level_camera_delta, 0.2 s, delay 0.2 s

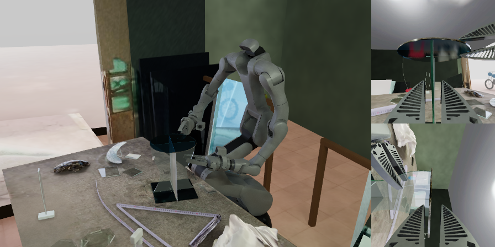R -30 665 1655, -28 -2 -96, 5 -100 1, 39. L 11 771 1569, -93 -27 -24, -26 1 97, 39. Camera 959, 0 34 94, 100 0 0

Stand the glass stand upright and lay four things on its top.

R479506544500500498501 L536511509500500500501
